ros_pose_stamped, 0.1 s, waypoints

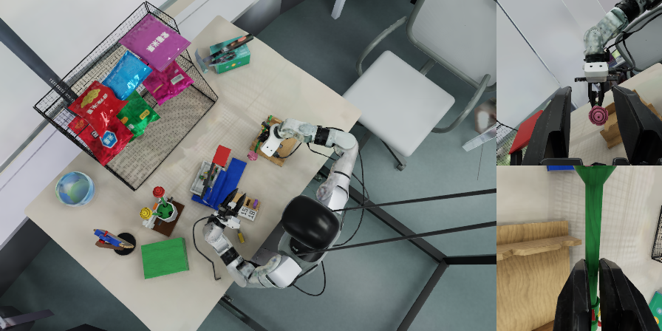R 332 -219 106, 51 27 -82, 83 9 55, 9. L 253 14 197, 0 -95 30, -80 -18 -57, 30. Camera 93 189 1331, 17 -23 -96, -80 -60 0
right_pose: {position: {x: 0.3322, y: -0.2190, z: 0.1055}, orientation: {x: 0.614, y: 0.730, z: 0.279, w: 0.114}}
right_gripper: {position: 0.0091}
left_pose: {position: {x: 0.2530, y: 0.0142, z: 0.1966}, orientation: {x: 0.265, y: -0.531, z: 0.721, w: 0.360}}
left_gripper: {position: 0.0301}

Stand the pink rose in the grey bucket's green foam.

right_pose: {position: {x: 0.3056, y: -0.1436, z: 0.1453}, orientation: {x: 0.524, y: 0.740, z: 0.420, w: -0.046}}
right_gripper: {position: 0.0000}
left_pose: {position: {x: 0.2536, y: 0.0148, z: 0.1962}, orientation: {x: 0.267, y: -0.532, z: 0.718, w: 0.361}}
left_gripper: {position: 0.0303}
